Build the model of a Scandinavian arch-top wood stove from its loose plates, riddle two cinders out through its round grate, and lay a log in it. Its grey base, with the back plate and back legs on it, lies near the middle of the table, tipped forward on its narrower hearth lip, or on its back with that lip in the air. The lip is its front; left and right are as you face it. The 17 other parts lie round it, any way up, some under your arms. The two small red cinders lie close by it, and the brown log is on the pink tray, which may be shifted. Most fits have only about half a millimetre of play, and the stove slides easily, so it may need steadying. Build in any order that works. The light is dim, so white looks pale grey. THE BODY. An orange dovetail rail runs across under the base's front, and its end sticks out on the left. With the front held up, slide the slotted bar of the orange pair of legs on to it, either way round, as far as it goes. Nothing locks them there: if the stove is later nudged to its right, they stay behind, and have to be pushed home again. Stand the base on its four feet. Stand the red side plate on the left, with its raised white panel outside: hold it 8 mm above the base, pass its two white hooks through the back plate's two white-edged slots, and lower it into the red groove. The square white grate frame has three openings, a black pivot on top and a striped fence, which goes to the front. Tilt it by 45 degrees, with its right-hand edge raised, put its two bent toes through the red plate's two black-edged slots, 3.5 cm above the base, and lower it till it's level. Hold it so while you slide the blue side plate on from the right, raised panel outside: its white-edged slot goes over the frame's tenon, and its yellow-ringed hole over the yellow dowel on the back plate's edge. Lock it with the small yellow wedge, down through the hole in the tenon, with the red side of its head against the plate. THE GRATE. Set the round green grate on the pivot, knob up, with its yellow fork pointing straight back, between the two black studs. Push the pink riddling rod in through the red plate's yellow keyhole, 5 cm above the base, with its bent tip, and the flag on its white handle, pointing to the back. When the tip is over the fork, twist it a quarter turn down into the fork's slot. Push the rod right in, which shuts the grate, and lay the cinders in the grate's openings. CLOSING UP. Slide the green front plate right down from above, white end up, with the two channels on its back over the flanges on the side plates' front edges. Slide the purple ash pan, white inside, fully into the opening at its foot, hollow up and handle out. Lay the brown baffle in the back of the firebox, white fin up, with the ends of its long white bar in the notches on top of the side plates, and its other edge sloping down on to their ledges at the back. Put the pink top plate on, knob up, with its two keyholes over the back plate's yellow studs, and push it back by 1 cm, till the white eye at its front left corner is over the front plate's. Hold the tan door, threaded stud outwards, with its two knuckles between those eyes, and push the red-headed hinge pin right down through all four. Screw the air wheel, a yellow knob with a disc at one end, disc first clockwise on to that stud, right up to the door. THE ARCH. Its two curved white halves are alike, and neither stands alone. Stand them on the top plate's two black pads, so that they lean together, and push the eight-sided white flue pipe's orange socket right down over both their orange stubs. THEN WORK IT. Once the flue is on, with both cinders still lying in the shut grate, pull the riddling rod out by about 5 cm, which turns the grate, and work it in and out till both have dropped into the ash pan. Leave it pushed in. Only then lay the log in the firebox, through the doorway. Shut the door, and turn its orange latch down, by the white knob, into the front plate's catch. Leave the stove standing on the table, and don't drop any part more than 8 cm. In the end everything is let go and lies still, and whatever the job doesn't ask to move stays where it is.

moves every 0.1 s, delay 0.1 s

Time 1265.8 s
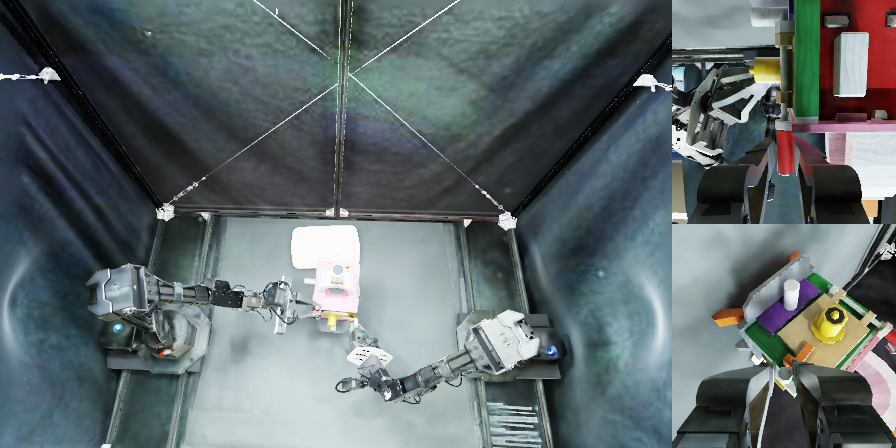C564 R520794313461548579571571493012 L499776322598518491510497599010

R505505504 L500502497
R504504503 L500502497
R504503503 L500503497
R502502502 L500502497
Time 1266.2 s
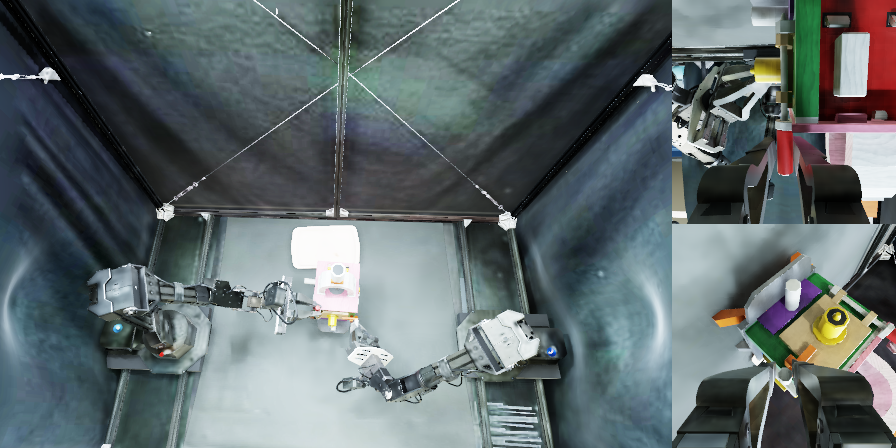C564 R521795313460547579570571493012 L499776322598517490510497599010

R500500501 L500502497
L500503498
L500502500
L500502500
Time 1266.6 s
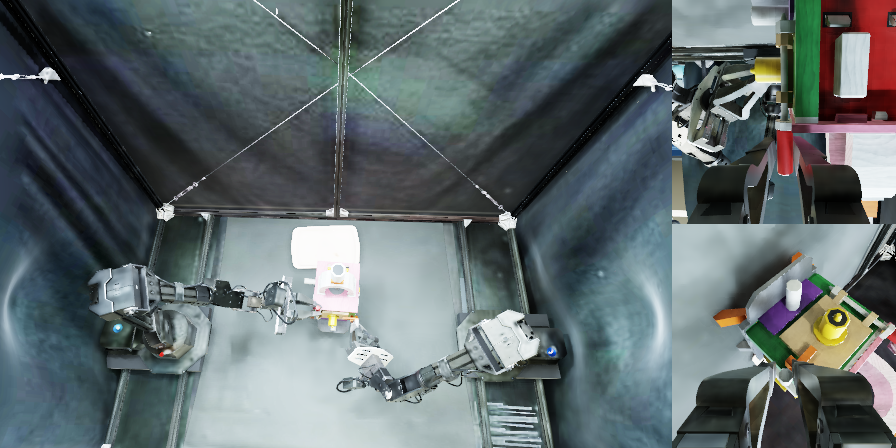C564 R521795313460547579571571493012 L499776322598517490510498599010

L499503500
L499502500
L499502500
hold
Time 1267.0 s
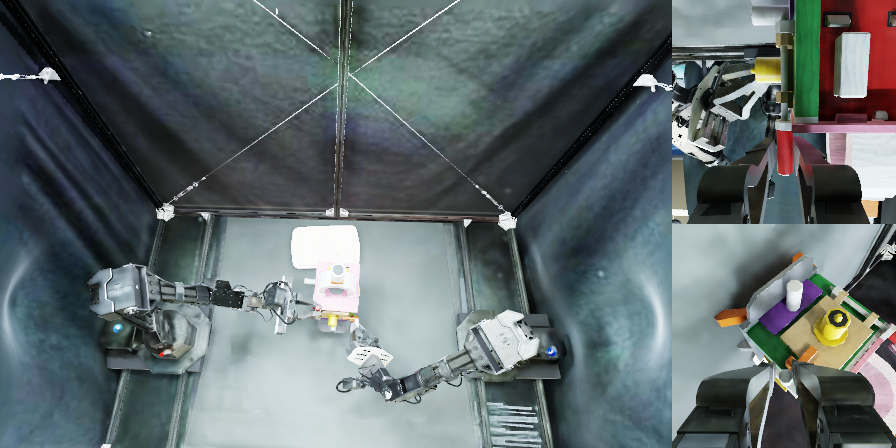C564 R521795313461548579571570493012 L499776322598517490511497599010

L500502501
L500502501
hold
L500502500
hold
hold
L499503500
L499503500
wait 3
R499499500 L499500500500499501490
R498499500 L499497500
R498499500
